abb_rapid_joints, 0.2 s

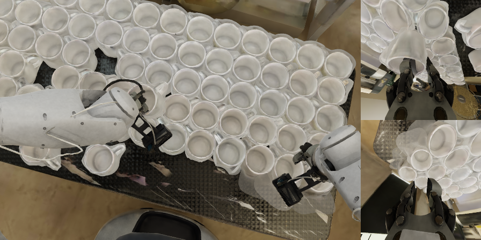R joints 62 -71 -85 -107 -66 -35 -20, 385 -284 207, 0 0 -100, 69 73 0, 30. L joints -32 -48 38 -115 46 -40 -43, 412 184 198, 29 1 -96, -78 57 -23, 20. Camera 236 8 1144, 18 5 -98, 26 -97 0
T_ROB_R: MoveAbsJ [62.2,-70.8,-84.9,-107.1,-66.1,-34.8,-19.9], vmax, fine, tool0;
T_ROB_R: g_MoveTo 30.2;
T_ROB_L: MoveAbsJ [-32.1,-47.7,38.4,-114.8,45.9,-40.1,-42.6], vmax, fine, tool0;
T_ROB_L: g_MoveTo 19.6;

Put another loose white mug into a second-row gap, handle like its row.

T_ROB_R: g_MoveTo 30.8;
T_ROB_L: MoveAbsJ [-31.2,-46.3,38.3,-113.0,52.3,-42.4,-37.2], vmax, fine, tool0;
T_ROB_L: g_MoveTo 12.8;
